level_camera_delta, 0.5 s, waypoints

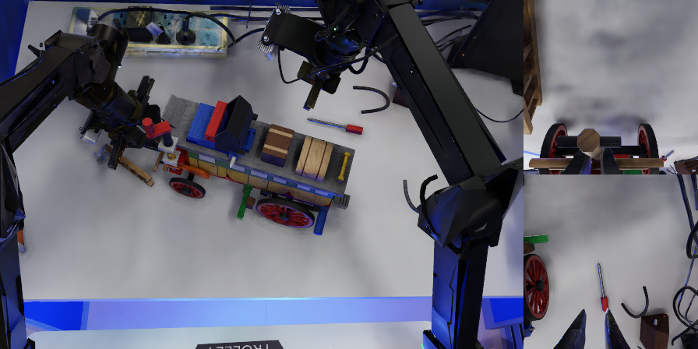R 125 677 450, -11 97 23, 38 -17 91, 16. L -130 807 383, 48 87 -14, 29 0 96, 10. Camera 856, 5 92 38, 100 -6 0

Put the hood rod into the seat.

R568621500479486478499 L500500500500500500490
